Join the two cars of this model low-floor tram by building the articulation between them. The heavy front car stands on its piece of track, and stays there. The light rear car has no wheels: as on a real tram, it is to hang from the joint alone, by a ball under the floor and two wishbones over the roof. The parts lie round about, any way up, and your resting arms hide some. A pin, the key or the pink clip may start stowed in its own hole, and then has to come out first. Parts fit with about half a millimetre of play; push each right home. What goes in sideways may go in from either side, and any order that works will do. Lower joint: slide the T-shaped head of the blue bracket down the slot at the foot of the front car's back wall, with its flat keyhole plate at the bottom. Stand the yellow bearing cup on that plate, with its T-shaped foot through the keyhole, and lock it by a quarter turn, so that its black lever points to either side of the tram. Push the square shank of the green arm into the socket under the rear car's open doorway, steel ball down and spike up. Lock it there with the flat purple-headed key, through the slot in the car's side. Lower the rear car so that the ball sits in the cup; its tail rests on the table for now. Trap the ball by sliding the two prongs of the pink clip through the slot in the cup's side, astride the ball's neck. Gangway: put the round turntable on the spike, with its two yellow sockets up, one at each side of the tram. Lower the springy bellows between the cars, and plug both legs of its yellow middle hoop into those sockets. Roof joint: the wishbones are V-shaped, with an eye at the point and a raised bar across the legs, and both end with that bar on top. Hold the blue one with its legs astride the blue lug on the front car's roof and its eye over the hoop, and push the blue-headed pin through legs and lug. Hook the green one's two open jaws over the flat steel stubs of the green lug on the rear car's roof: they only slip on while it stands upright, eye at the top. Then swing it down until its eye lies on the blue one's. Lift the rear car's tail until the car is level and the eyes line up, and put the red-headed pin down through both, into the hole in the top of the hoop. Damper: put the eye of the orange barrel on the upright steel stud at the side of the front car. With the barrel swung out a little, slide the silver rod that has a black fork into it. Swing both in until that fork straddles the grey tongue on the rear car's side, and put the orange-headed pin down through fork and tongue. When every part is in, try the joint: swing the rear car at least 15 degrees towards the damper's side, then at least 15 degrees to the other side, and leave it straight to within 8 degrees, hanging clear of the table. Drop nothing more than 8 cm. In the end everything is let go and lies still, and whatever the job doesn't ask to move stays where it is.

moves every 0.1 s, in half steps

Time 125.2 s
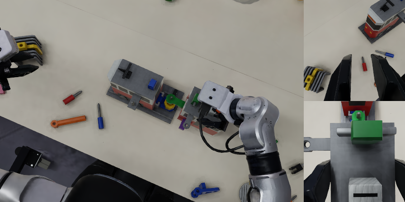C576 R531700297449583524543501590068e554664240 L434674316565568534547499412024e401659260

R501520497
R498518496
R498518496
R497518497
R497520497
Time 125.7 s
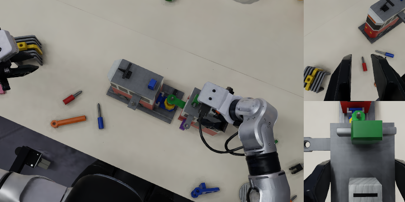C576 R531703297449583524543500590068e554665239 L434674316565568534547499412024e401659260

R497520497
R498520496
R499520498
R499520498
R499516498
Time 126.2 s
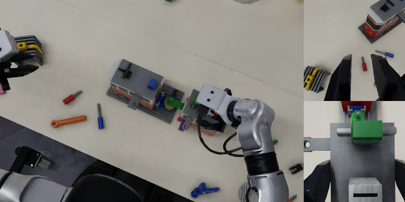C576 R531705297449583523543501590068e554666239 L434674316565568534547499412024e401659260

R501512497
R501510497
R499508498
R499508498
R499508498
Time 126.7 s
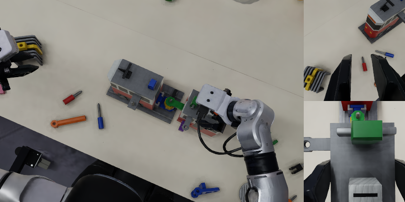C576 R531706297449583523543501591068e554666239 L434674316565568534547499412024e401659260

R501506497
R499504498
hold
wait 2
R502504499501500502490
R504508498502500505490
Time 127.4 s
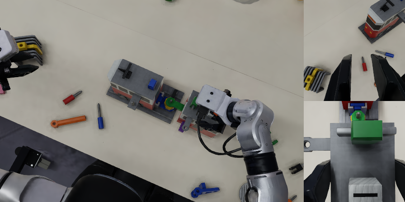C576 R531707297449583523543501590068e554666239 L434674316565568534547499412024e401659260

R504510498505500507490
R506508499506500508490
R504506500503502507490
hold
hold
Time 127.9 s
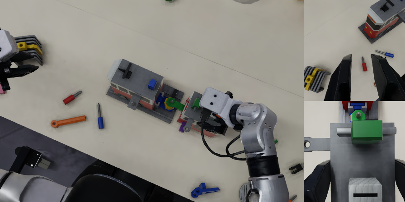C576 R532708296446581524542500591068e554668238 L434674316565568534547499412024e401659260

hold
hold
R500502500500500500515 L493498505499494513506
R500500500500500500515 L486498513501488526506
R501500497500500500513 L473502514503484547500
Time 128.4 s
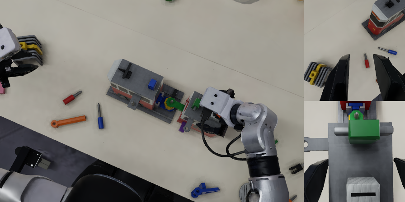C576 R532708297446580526543500590081e554668238 L433674317557574536550503414029e402657260

R498500496 L465506511505486561500
R508488492 L457514501510496572500
R513474490 L452518495515504579500
R519464489 L448524486521514578500
R518460492 L448526481526522578500
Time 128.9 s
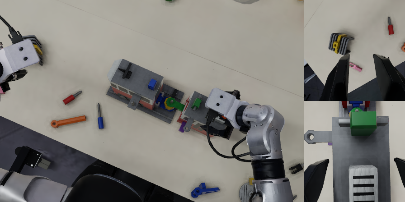C576 R535705295446581525543500590082e555667236 L424679315512590541538534414029e402654259

R518464492504502505500 L448530477530532572500
R520468491509504511500 L454530474530540572500
R522468486519510524500 L456534474532546567500e475522408
R524468481526514534500 L460536474532552567500e482516394
R525470463536518541500 L464536477531558561500
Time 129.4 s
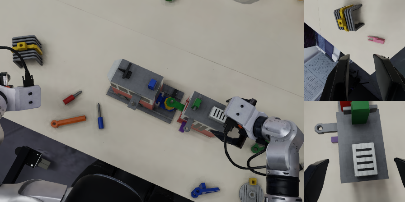C576 R541701290438569537551500586082e558667227 L412689308484579559488558419029e398660242

R521472449543518542500 L472534482529562557500
R515486434542520541500 L471550478521564557500
R503486437545518537500 L470556476518566556500
R495500439538518536500 L466564478513568555500
R493502444536520532500 L461572476507568556500
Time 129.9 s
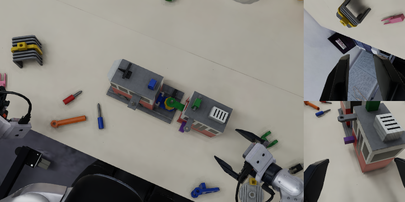C576 R544705273431539561565499576082e558669206 L404699305489560580432554450029e400661224

R493508449532522532500 L456582480499566557500
R493514450526522530500 L451586482493562558500
R496506471517514519500 L450586491483554556500
R501500488510508507500 L448586497478546554500
L452578506474532546500
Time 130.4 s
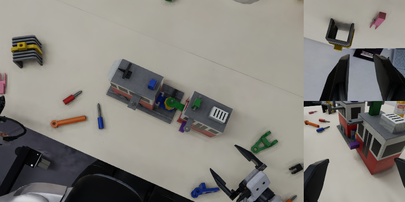C576 R543707266433518572573499568082e555673200 L396714305500561579404522483029e399662228

R500504496 L451572508473518543500
R500504496 L463560514478508529500
R500506496 L472554517484502518500
R500504496 L477538503491498508500
L483522492493498505500
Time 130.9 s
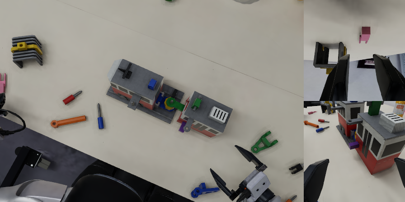C576 R543707266434518573574499567082e555673199 L390725311495570571400501491029e397665239

L490512487
L494506492
L494506492
L495504493
L495504493
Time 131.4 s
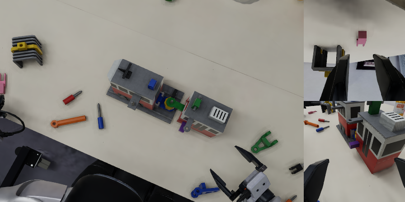C576 R543707266434518573574500567082e555673199 L389726310494571570400500491029e397665239

L496502495
hold
hold
hold
hold
L499508507
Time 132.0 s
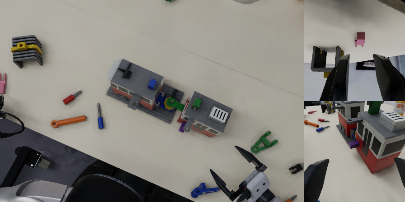C576 R543708266434518573574500567082e555673199 L389726310493571570400500490029e397665239

L499518513
L499524518
L496526517498504501500
L498518510
L497516508
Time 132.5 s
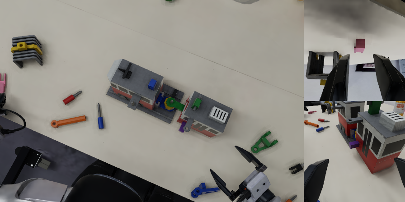C576 R543708266434519573574500567082e555673199 L388730313494571570400500491029e398669243

L500512511
L502512514
L502510514
L502512514
L499512513e503500523
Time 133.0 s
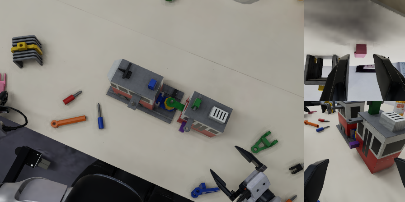C576 R543707266434518573574500567082e555673199 L388733315494571570400500491029e398672245

L500508511e503496521
L500506504
L504500505
L505496507
L505496507
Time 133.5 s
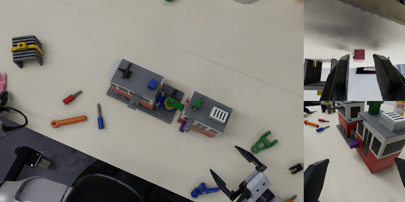C576 R543707266434518573574500567082e555673199 L387735315493572570400500491029e398672247

L506496508
L504496505
hold
hold
hold
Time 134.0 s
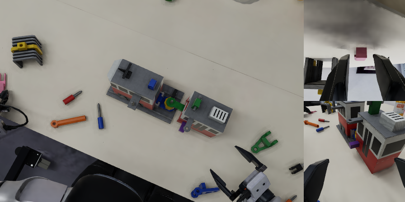C576 R543707266434518573574500567082e555673199 L388734316494571570400500491029e398671247

hold
L498500501500500500470
L498500501500500500470
L500500500500500500484
L500500500500500500489
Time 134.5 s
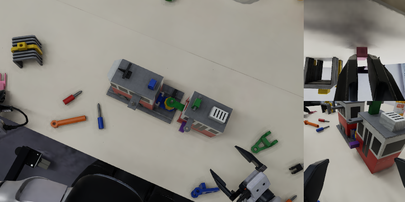C576 R543707266434518573574500567082e555673199 L388734316494571570400500492012e398671247

L500500500500500500489
L500500500500500500489
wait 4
L500482500
L500464500
L511458500505502491490
L523464503509502481490
L557470490512498462490
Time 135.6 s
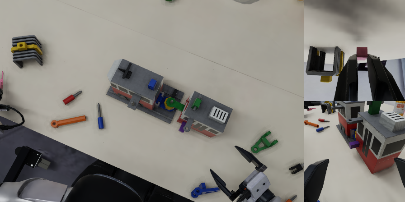C576 R543707266434518573574500567082e555673199 L389728315498570571400505492012e398667245

L584474476510496448490
L622470464503494442490
L641464462497492443490
L654464458491494449490
L656466458486496454490
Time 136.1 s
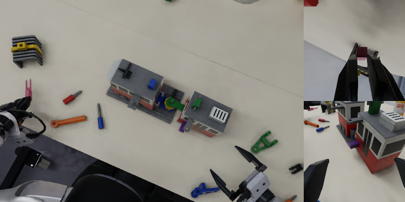C576 R543707266434518573574500567082e555673199 L415723307521568571410542486012e397666237

L656470453481500462490
L655472449479502468490
L655476449478506475490
L655482445475510478490
L639488448476512486490
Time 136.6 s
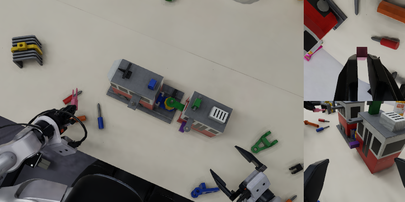C576 R543707266434518573574500567082e555673199 L449716299537570561419556484012e398672241

L622494449477512493490
L599502452479514498490
L586508451481516502490
L595510447482524510490e590640546
L608508448489534520490
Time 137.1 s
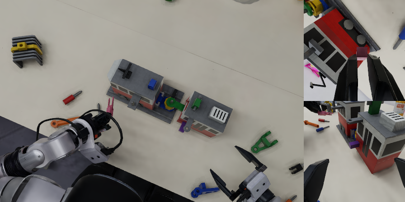C576 R543707266434518573574500567082e555673199 L473713293545575549419557487012e410693254

L599510452493536523490
L577518457493530525490e579514590
L562518466498526525490e556472598
L560516472502524523490
L556522473505526526490
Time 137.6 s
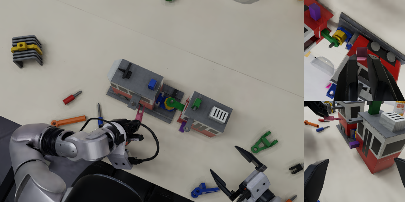C576 R543707266434518573574500567082e555673199 L488713289542580542410544505012e426695275

L555526471508526527490
L551532477520530535490
L550536480528532540490
L533540490537526539490
L518542496539520535490
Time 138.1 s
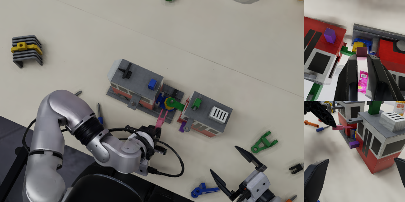C576 R543707266434518573574500567082e555673199 L502717286532579551407516533012e451676291

L505534507537514525490
L502526510533512516490
L498518510526508510490
L503512507522506506490e559476481
L504518505514504502490
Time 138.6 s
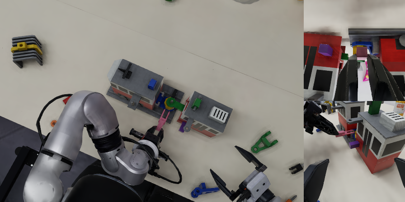C576 R543707266434518573574500567082e555673199 L502722287528571564409499541012e466668289

L502528505507502501490
L504518505
L507506501504504498490e515496494
L510496498504506498490e515488494
L506496499
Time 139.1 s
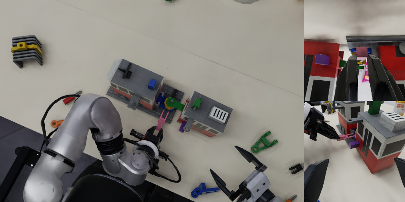C576 R543707266434518573574500567082e555673199 L502726288527571565408498540012e469669287

L504496500
L506494499
L505496498
L504498498
hold
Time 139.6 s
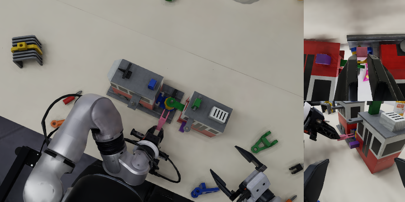C576 R543707266434518573574500567082e555673199 L503725288528570566409497541012e469669287

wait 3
L500496500497498499490
L499494503494496501490
L499496503494494501490
Le505490498
Le509492496
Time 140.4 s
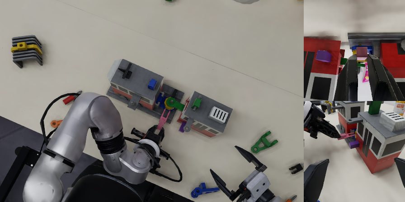C576 R543707266434518573574500567082e555673199 L503724288528571565409499541012e469667288

hold
L495504502
hold
hold
hold
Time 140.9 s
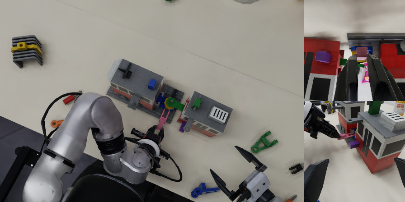C576 R543707266434518573574500567082e555673199 L503724288527572564408498540012e470667287

hold
hold
hold
L501498502504500498490
L502498504
L503498503e518486490
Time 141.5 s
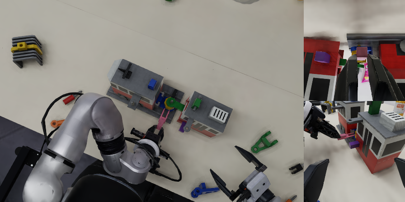C576 R543707266434518573574500567082e555673199 L503724289527571565408499540012e470667287

L504498505e518482490
L500502504
L496504506
L503502507
L504500509
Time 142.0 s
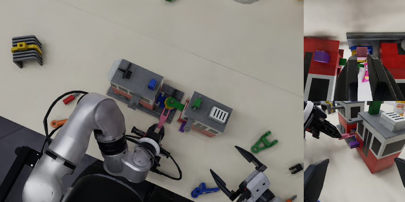C576 R543707266434518573574500567082e555673199 L503725290527571565408498540012e472665286

L505498511e505486498
L504498509e507486497
L501500506
hold
hold
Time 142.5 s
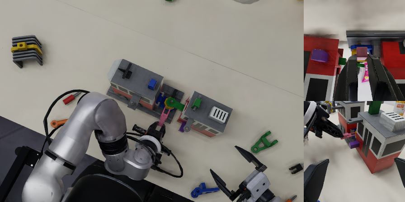C576 R543707266434518573574500567082e555673199 L504725291527571565408499540012e472663286

hold
L502498505
L504500509
L505500511
L506500513498500501490
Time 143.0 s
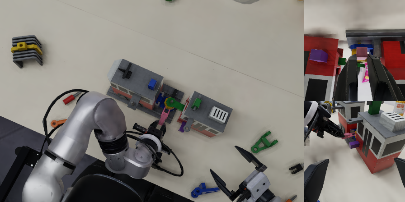C576 R543707266434518573574500567082e555673199 L504725292527571565408498540012e472663286

L506500513
L506500515
L506500513
L506500513
L504500509
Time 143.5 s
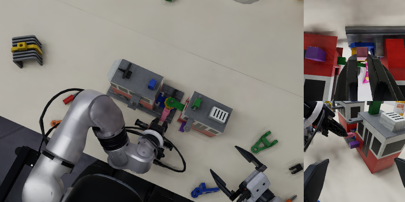C576 R543707266434518573574500567082e555673199 L505725294527572564409498540012e470662287

L503500507
hold
hold
hold
L502500505
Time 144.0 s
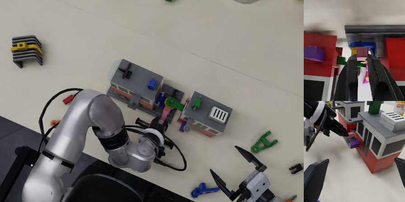C576 R543707266434518573574500567082e555673199 L506725295527572564409498540012e470662288

L505498511
L506498515
L506498515
L505500511
L502500505
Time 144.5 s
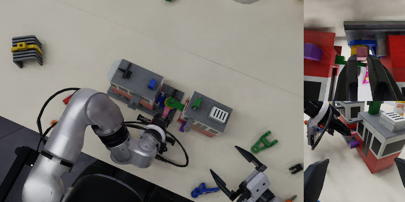C576 R543707266434518573574500567082e555673199 L507725297527572564409498540012e469662288

hold
hold
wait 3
R501502493486500504460 L501500502500500500514
R502502484472500510460 L500500500500500500512
R501506471452500521464 L500500500500500500509
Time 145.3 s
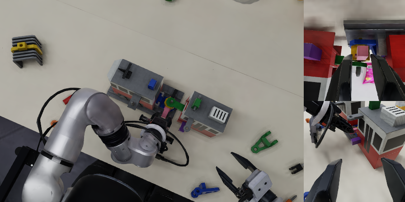C576 R543708265434523571574505567049e556670199 L507725298527572564409498540023e469662288

R496508462440500528483
R490514452429500531494 L494488487
R483518446423498534500 L490476478
R476522441420496533500 L489468470
R474526435417496530500 L489466465
